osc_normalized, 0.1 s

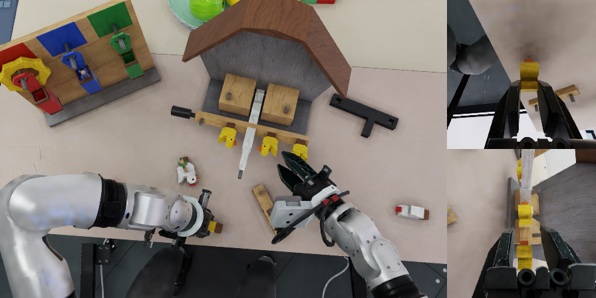R 299 -142 103, 70 61 -38, 53 -8 84, 28. L 188 -18 42, -5 -36 -93, 98 -19 2, 18. Camera 141 -49 820, 24 2 -97, 7 -100 0

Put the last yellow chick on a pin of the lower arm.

[0.000, 0.000, 0.000, 0.000, 0.000, 0.000, 0.31, -0.004, 0.000, 0.018, 0.000, 0.000, 0.000, 1.00]
